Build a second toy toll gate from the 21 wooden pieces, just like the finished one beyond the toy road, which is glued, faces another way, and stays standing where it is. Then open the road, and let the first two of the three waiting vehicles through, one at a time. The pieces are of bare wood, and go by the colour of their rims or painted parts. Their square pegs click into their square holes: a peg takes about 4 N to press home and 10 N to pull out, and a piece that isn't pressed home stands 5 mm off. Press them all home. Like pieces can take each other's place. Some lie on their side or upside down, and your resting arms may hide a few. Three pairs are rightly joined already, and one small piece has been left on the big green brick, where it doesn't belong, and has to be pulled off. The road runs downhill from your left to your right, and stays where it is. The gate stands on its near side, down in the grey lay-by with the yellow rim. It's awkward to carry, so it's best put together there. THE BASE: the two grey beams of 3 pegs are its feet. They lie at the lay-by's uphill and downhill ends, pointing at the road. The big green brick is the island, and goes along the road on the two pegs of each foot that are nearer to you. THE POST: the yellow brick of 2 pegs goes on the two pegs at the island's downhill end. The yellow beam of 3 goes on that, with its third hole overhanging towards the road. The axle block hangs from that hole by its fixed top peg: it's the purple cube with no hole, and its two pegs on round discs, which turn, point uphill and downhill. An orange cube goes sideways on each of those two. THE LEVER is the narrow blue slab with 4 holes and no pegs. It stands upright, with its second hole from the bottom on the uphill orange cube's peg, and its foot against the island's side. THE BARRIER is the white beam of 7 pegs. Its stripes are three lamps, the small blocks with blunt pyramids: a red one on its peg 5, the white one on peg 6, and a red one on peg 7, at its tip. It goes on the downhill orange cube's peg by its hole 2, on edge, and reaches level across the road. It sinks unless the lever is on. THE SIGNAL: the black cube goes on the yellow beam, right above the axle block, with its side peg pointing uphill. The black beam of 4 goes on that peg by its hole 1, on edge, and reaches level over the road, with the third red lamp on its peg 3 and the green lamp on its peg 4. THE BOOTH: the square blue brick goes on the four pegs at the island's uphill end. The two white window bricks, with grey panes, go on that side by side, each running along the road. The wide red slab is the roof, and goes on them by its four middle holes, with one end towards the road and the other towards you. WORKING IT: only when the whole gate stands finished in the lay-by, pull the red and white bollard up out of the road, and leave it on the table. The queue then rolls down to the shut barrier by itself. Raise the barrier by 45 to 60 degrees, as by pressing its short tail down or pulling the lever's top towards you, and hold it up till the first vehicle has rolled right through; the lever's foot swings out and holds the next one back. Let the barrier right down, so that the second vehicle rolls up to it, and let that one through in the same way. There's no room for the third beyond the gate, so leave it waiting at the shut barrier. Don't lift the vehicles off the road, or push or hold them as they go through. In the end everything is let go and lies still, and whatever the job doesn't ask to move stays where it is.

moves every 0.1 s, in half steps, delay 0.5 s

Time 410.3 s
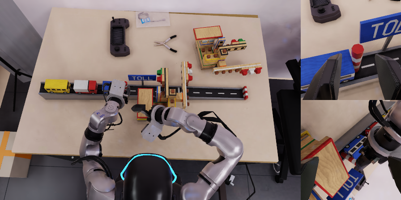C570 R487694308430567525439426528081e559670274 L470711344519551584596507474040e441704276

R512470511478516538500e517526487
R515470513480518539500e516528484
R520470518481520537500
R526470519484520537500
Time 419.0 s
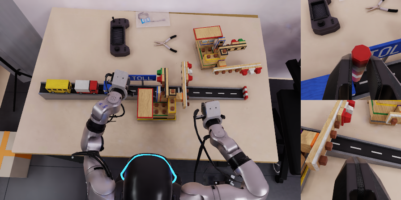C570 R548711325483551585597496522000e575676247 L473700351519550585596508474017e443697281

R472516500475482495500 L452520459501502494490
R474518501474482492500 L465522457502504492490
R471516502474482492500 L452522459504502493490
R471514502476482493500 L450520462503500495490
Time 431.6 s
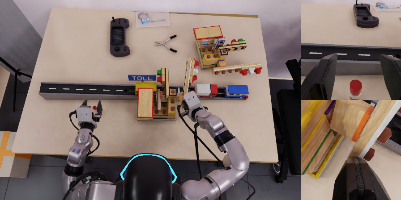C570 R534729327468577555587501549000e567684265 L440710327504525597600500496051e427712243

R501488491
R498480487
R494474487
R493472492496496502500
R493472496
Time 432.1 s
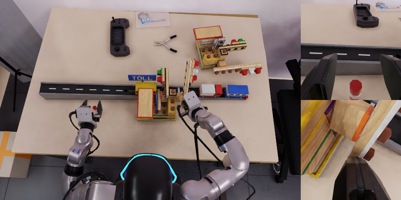C570 R535729327469577555587500549000e567684265 L440710327504525597600500496051e427712243

R494476499
R496480500
R496484500
R495486501
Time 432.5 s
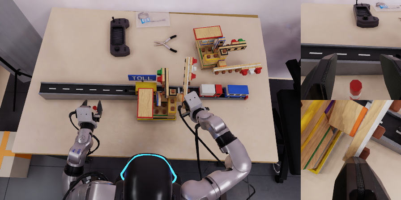C570 R535726326471578555588499548000e568682264 L440710327504525597600500496051e427712243

R495478501
R494470503502500504500
R491478499
R494488499
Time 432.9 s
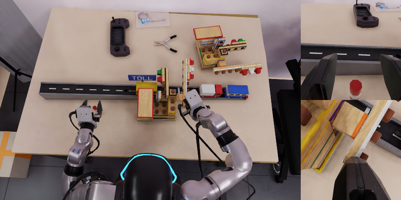C570 R535722326470578555587499549000e568680265 L440710327504525597600500496051e427712243

R494490499
R494492499
R494492499
R496492500
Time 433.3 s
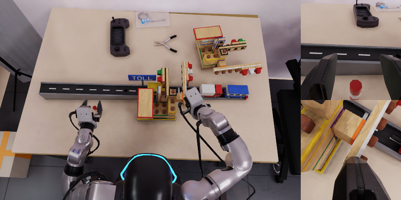C570 R535719327470578555588500548000e568679265 L440710327504525597600500496051e427712243

R496494500
R497496501
hold
hold
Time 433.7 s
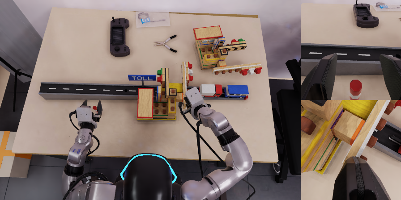C570 R535719327470578555588500548000e568679265 L440710327504525597600500496051e427712243

hold
hold
R512472491504504500500
R524446482508510502500
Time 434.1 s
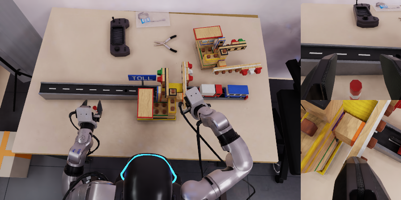C570 R535718327469577556587500549000e568678264 L440710327504525597600500496051e427712243

R533446479518516505540
R532464484524520507540
R533484491529522510540
R531486499533522510539
R535488504536524509526
R533486507536524509511e510498455
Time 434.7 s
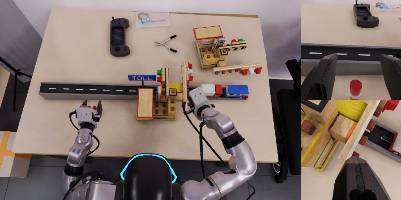C570 R539712325472574561590498543011e570676259 L440710327504525597600500496051e427712243

R534486506536524509500e508500463
R538482506537524508500
R526476508530516504500
R522480506526514503500
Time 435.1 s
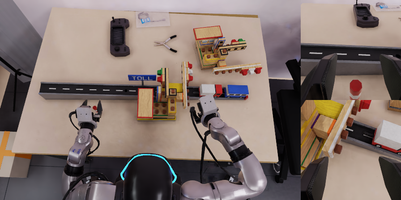C570 R547711322480562575596496529069e574674249 L440710327504525597600500496051e427712243

R526490503523514504500
R531498499520516502500
R519498499513512501500
R514500499511510502500
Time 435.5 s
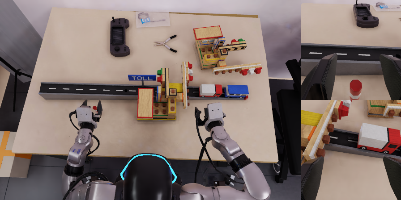C570 R553710322488547588599498514070e575674243 L440710327504525597600500496051e427712243

R516506496511508502500
R519508495511510502500
R521506496511510502500
R521504496511512502500
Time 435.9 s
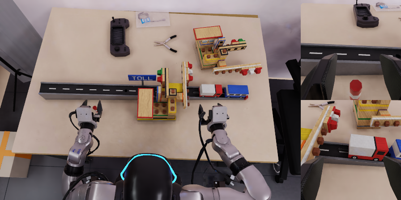C570 R557708323495536593600499506070e575674242 L440710327504525597600500496051e427712243

R516506496507508500500
R509506496
R506508497
R505510496
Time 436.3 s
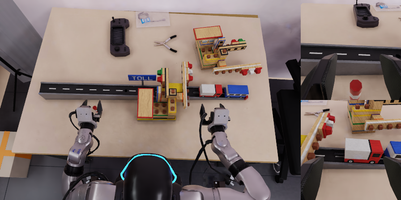C570 R559708323499529596600501501070e576676241 L440710327504525597600500496051e427712243

R505512496
R503512495
R505508496
R502504497
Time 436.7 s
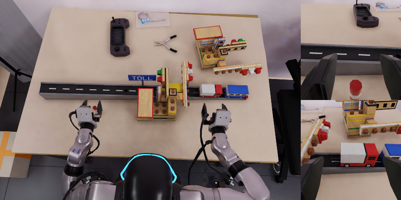C570 R560708323502525597600501498070e576677241 L440710327504525597600500496051e427712243

hold
hold
hold
hold
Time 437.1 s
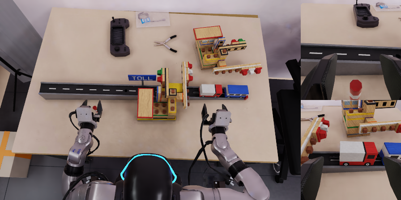C570 R561709323502526597600501498070e576677241 L440710327504525597600500496051e427712243

hold
hold
hold
hold
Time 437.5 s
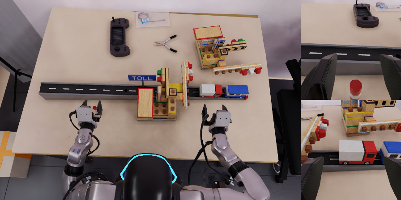C570 R561709322502526597600501497070e576677241 L440710327504525597600500496051e427712243

hold
hold
hold
hold
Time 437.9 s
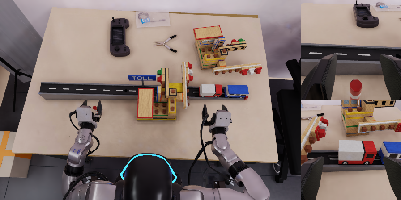C570 R561709322502526597600501497070e576677241 L440710327504525597600500496051e427712243

hold
hold
hold
hold
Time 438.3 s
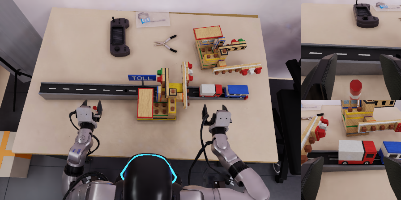C570 R561709322502526597600501497070e576677241 L440710327504525597600500496051e427712243

done
